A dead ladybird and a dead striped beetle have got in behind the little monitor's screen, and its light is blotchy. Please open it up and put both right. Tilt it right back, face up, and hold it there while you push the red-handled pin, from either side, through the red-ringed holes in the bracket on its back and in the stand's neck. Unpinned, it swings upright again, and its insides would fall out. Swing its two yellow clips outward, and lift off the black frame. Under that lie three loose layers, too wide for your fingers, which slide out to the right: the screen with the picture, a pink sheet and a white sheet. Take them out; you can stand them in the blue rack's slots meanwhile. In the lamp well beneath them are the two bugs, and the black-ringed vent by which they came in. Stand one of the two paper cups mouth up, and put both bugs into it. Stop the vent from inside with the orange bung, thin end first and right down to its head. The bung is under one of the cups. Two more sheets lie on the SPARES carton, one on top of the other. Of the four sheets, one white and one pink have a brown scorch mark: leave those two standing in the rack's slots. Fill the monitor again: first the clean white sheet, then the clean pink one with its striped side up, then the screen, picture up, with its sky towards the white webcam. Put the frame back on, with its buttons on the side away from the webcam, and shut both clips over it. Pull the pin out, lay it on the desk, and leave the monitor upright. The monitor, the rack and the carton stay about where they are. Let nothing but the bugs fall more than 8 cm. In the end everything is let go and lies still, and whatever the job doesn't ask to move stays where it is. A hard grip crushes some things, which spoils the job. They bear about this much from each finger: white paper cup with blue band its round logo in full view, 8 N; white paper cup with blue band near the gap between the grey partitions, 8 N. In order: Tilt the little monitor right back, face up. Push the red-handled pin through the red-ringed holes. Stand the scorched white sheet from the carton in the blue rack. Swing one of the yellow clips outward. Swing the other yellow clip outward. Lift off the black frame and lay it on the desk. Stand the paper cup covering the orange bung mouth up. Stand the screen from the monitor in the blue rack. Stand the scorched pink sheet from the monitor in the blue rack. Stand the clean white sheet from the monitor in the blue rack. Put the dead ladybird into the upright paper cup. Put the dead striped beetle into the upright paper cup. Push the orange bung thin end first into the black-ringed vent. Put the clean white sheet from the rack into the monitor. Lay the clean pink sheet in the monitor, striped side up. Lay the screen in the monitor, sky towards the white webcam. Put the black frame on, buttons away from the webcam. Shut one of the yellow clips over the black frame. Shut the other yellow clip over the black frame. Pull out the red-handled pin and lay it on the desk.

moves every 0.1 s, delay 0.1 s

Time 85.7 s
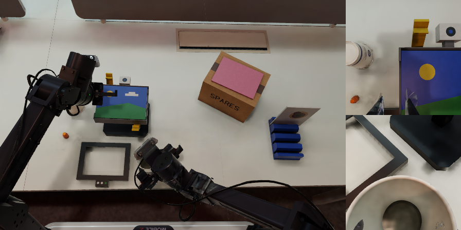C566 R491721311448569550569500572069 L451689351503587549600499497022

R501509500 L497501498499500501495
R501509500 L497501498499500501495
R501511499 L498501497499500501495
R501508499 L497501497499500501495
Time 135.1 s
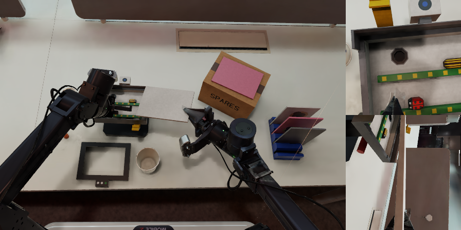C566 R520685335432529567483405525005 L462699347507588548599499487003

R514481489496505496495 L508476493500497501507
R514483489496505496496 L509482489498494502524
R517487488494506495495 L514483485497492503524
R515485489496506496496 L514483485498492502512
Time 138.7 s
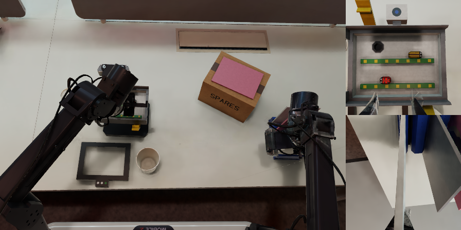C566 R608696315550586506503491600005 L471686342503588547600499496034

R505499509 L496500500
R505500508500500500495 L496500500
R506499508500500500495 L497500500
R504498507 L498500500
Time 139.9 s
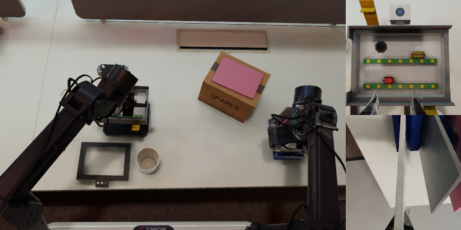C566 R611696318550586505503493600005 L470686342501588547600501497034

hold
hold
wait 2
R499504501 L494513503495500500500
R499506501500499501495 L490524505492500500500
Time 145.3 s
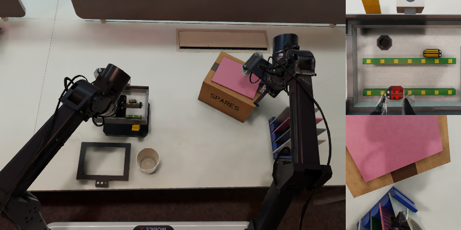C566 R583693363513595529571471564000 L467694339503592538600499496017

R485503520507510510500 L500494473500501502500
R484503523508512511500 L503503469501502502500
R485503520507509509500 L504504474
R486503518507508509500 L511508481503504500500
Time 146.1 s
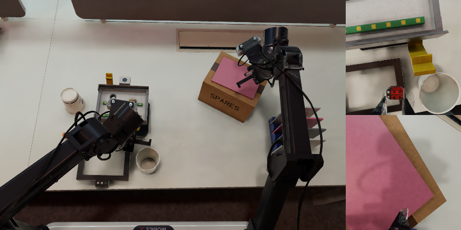C566 R575696376505591541588476542000 L477699319509592539598499481017

R487503518506508508500 L521515488505508500500
R485503521507509509500 L526520484504511499500
R488503515505507508500 L517513492504507499500
R488502516506507508500 L517512493504507499500
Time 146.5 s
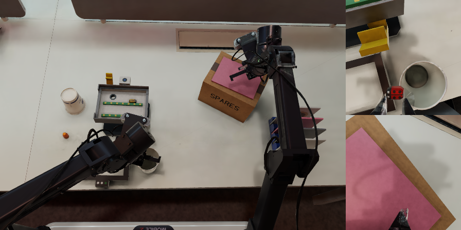C566 R572697382503589546592480533000 L484705314513590541596499471017

R486502520508509509500 L521517489505508500500
R486505522507509509500 L522519487504509500500
R484505523507509510500 L514521494503505500500
R485504522507510510500 L506523501
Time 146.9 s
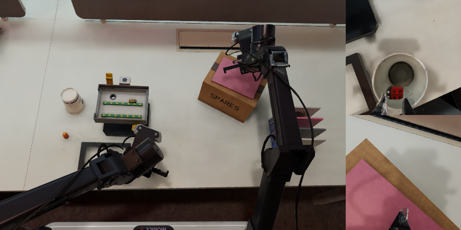C566 R568699389500585553597487520000 L491713309520588542592499460017

R486501520508509509500 L503523502502501501500
R490499514506506507500 L502514503
R493500512505505506500 L502505503
R493502511504505505500 L501501503
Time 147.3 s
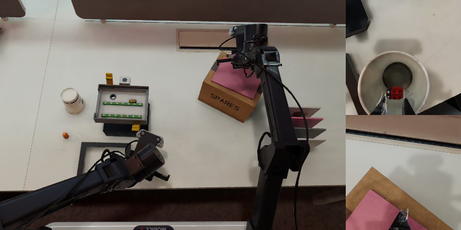C566 R565700395499581559599493512000 L492719309520588543591499459017

R493502511504505505500 L499501502
R493502510503504504500 L499502502
R493501509503503504500 L499502503
R493500509503503504500 L499501503
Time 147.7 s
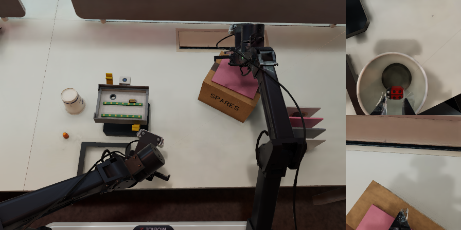C566 R563701398499579561600498505000 L492718309520588543591499459017

R494498509504503504500 L499502502
R494498508504503503500 L499502502
R496498505503502502500 L499502502
R497500502 L499501502
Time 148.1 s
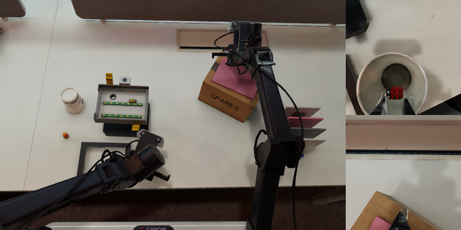C566 R562701400499577564600500502000 L492718309520588543591499459017

R498501501 L499502502
R498499501 L499502502
R498498502 L499502502
R498498501 L499502502
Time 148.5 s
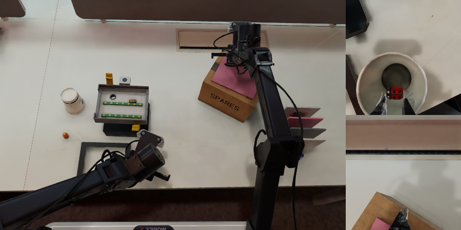C566 R562701401499577564600500502000 L492718309520588543591499459017

R498498501 L499501502
R498498501 L499501502
R498498501
R498498501
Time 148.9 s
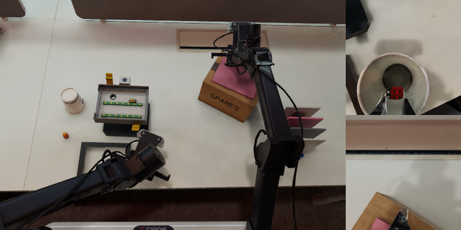C566 R562701401499577564600500502000 L492719309520588543591500459017

R498498501
R498498501
R498498501
R498498500
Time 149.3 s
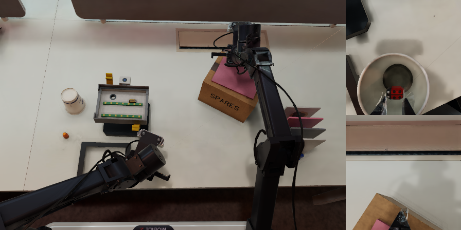C566 R562701401499577564600501501000 L492719309519588544591500460017

R497504500499499501500 L500500500500500500514
R496511499497499500500 L500500500500500500514
R496513497497499500500 L500499500500500500509
R496513495496499500500
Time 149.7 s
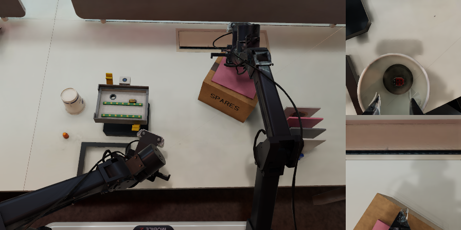C566 R561703401499578563600501502000 L492719309519588544591500460030

R495507492497499500500
R493501489498498500500
R492501487497498500500 L499485502
R492502487496498500500 L499470503
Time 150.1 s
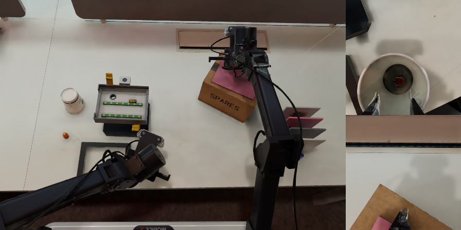C566 R560705398498579561600500502000 L492718310519588544591500460031

R493503487496498500500 L498462504500499500500
R495503489497499500500 L496477501
R495503489497499500500 L493479505498498501500
R495504489496498500500 L493474510498496501500
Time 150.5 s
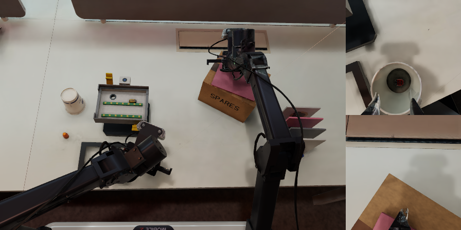C566 R558704395498579561600500504000 L492706312519588544592500461031

R494504487496498501500 L494466514498496500500
R495504489496498501500 L495480507498498501500
R494505488496498500500 L493484510497497502500
R493505486496498500500 L492482517497495502500
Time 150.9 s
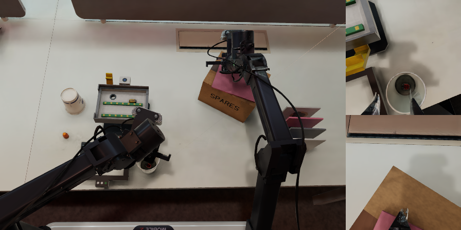C566 R557704393498580560600500504000 L491696317517588545594500465031

R492505485496498500500 L492481519497495500500
R494504488496498501500 L490490522497494500500
R495502489496498501500 L490497527496493501500
R496502490497498501500 L491500527496493501500
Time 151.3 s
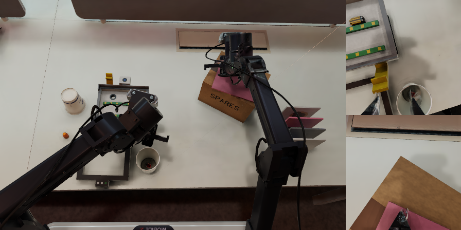C566 R555704390497581558600500506000 L487689328512588545597500475031

R496502491497499500500 L491504527496493500500
R497502495 L491507529497493500500
R498502496 L491509530497493500500
R498502496 L494507520497495500500
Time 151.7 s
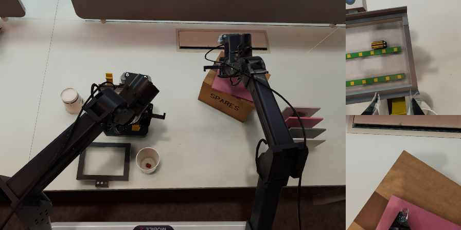C566 R555704389497582558600499506000 L483691341506590544599500486031

R498502496 L496505516497496499506
R498502496 L497505514498496499506
R498502496 L496506514498496499500
R499502496 L496505511498496500500
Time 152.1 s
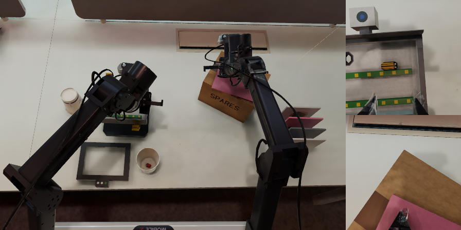C566 R555704389497582558600499506000 L481693348503590543600501491036

R499502497 L497503509498497499500
R498502497 L498502506
R498502496 L498502505498498499500
R499502497 L499503505
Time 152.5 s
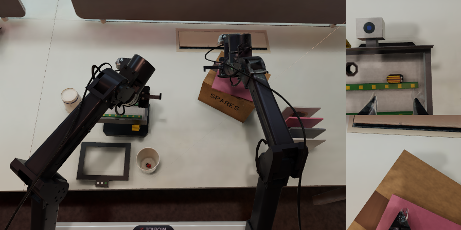C566 R555704389497582558600499506000 L480694352502590543600501494036

R499502497 L499504504498498499500
R499502497 L499503504
R499502497 L500501502
R499502497
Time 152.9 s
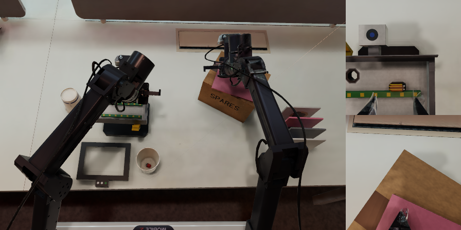C566 R555704389497582557600499506000 L479695354501591542600501496036

R499502497 L501501498
R499502497 L501501497
R499502497 L501501497
R499502498 L501501497
R499502498 L501501498
R499502498 L501501498
R499502498 L501501497
R499502498 L501501497
R499502498 L501501498
R499501498 L501501498
R500501498 L501501498
R500501498 L501501498
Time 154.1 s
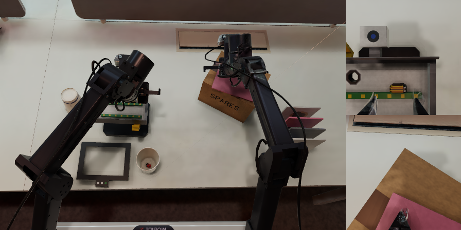C566 R555704388497582557600500506000 L479695354501591542600501496036

L501501498
L501501497
L501501498
hold
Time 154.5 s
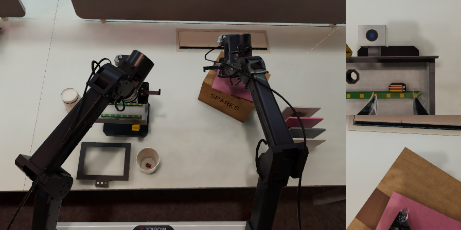C566 R555704388497582557600500507000 L479695354502591542600500496036

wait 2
R502498506501500500500 L500509499
R504494511503501501500 L500519498499499500500
R507496520505502501500 L501521499
R510498527506503500500 L502516499
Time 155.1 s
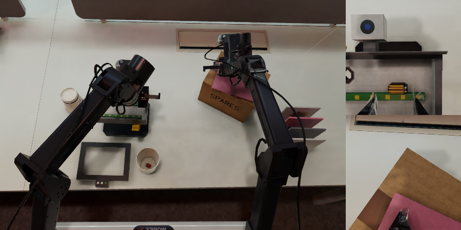C566 R554704390495582557600501507000 L479703352500592539600502496036

R509502523504503500500 L502505500503499498500
R506507514502502499500
R502507503500501499500
R500505497499500499500
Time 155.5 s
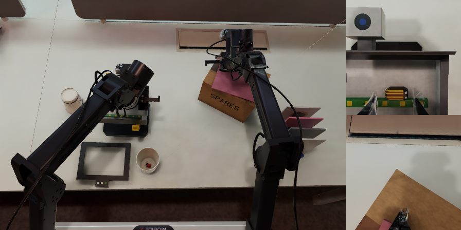C566 R556705395497581559600501505000 L479704353501591541600500497036

R498504491498499499500 L501499500500500500494
R496504487497499499500 L501499500500500500494
R495504486496499499500 L500499500500500500488
R495504486496499499500 L500500500500500500488
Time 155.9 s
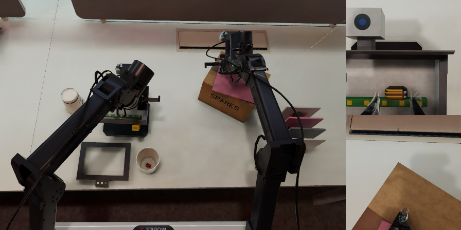C566 R556705392497581558600500505000 L479704353501591541600500497027

R495505485496499500500 L500500500500500500488
R495505485496498500500 L500500500500500500488
R498502493498499500500 L500500500500500500494
R500499499 L500500500500500500494
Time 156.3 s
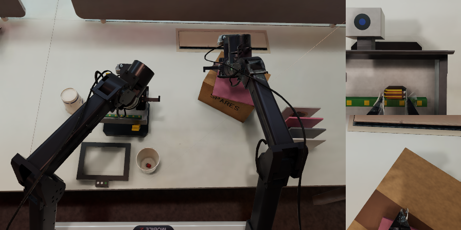C566 R554705388496582557600500506000 L479704353501591541600500497022

L500500500500500500494
L500500500500500500504
R501500503 L500488501
R501500503 L500475503
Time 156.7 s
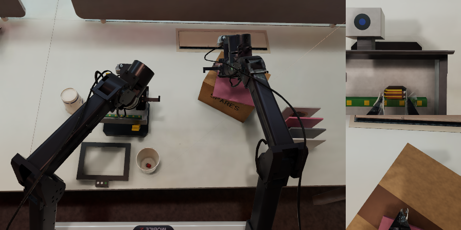C566 R554705387496583555600501507000 L479703353501591541600500497022

R501500503 L502471491500503500500
R500500502 L503477476499506501500
R500499502 L505484476499506501500
R501499502 L506486474501507500500
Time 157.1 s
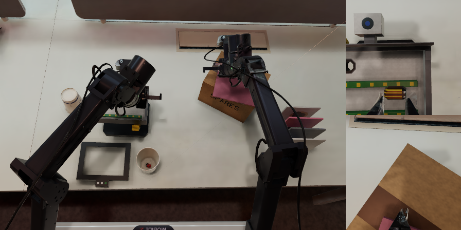C566 R554705388496583555600501507000 L481693348504591542600499493023

R501500502 L507492469501508500500
R500500502 L510492465502509499500
R500499502 L508493479503506499500
R501499502 L507496480503506499500
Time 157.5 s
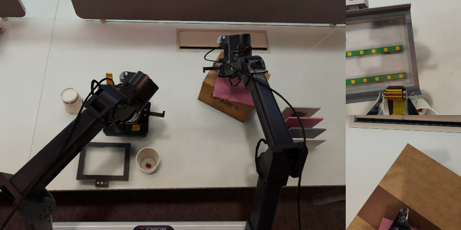C566 R554705388496583555600501507000 L484690337508591541599499484023

R501500502 L507498474503507500500
R501499502 L510496469503509500500
R500499502 L510503471503508499500
R500500502 L508512472503508500500
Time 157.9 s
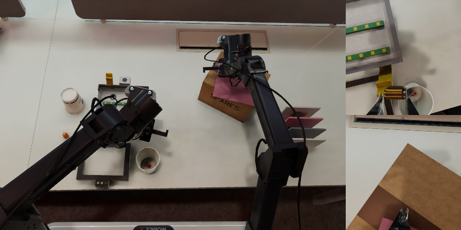C566 R554705388496583555600501507000 L488691324513590542596499472023

R500500502 L506512480503506500500
R501499502 L507516485503504499500
R501499502 L506524487503504499500
R500500502 L506527487502504499500
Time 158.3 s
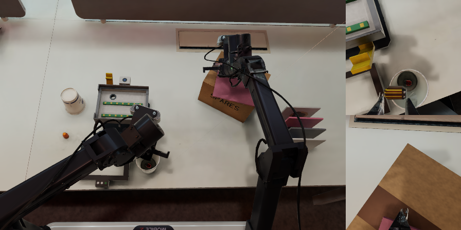C566 R554705388496583555600501507000 L489699315516589542594500465023

R500500502 L507526490503503499500
R501499502 L507523492503502498500
R501499502 L505521494503502499500
R501500502 L504515497502501499500
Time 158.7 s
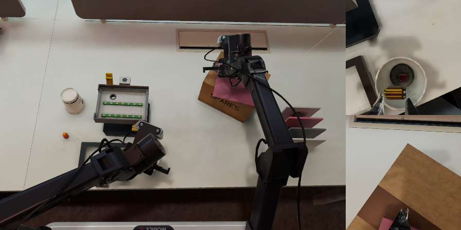C566 R554705388496583555600501507000 L491710310518589542592500460023

R500500502 L503512500
R500499502 L502511502
R500499502 L501510503
R501500502 L501507503
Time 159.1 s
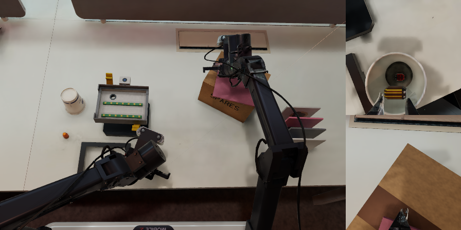C566 R554705388496583555600501507000 L492715309518589542592500460023

R501500502 L501506503
R500499502 L501507502
R500499502 L501508502
R501499502 L501508502
